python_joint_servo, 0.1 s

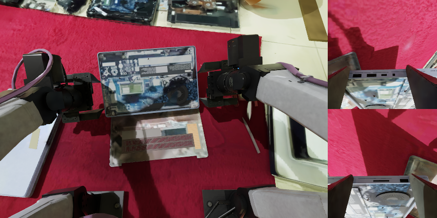R joints 6 90 52 -22 -2 90, 365 -138 77, 50 9 -86, -86 -9 -51, 87. L joints 7 78 41 -23 3 -89, 323 216 76, 51 1 -86, 85 9 51, 87. Camera 64 7 554, 40 -2 -91, -1 -100 2
right.servo_j([0.112, 1.566, 0.909, -0.384, -0.039, 1.574])
right.gripper.move(0.087)
left.servo_j([0.122, 1.359, 0.722, -0.398, 0.052, -1.552])
left.gripper.move(0.087)

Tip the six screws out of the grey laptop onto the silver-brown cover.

right.servo_j([0.132, 1.467, 0.814, -0.268, -0.152, 1.558])
left.servo_j([0.106, 1.260, 0.649, -0.302, 0.177, -1.534])
